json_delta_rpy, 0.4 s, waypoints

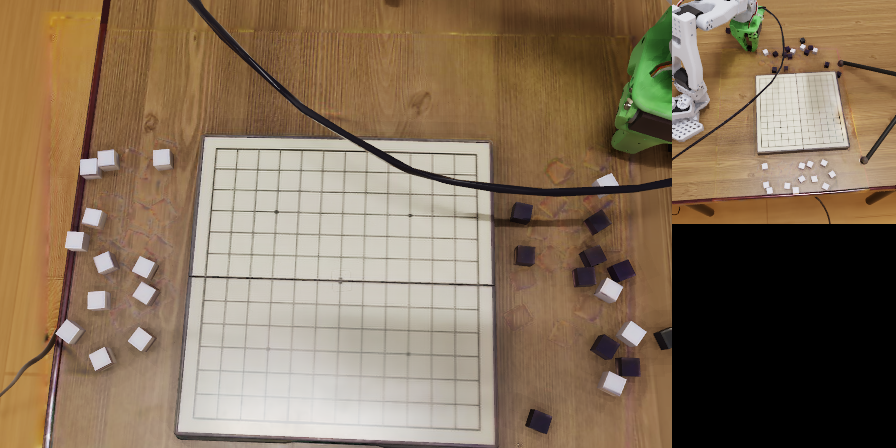R 136 176 12, -1 1 -100, -95 31 1, 9. Camera 297 14 417, -24 -5 -97, -3 100 -4

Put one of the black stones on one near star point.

{"arm": {"position": {"x": 3.0, "y": -13.7, "z": 31.6}, "rotation": {"roll": -1.3, "pitch": 1.0, "yaw": 1.1}, "grip": 0.00}}
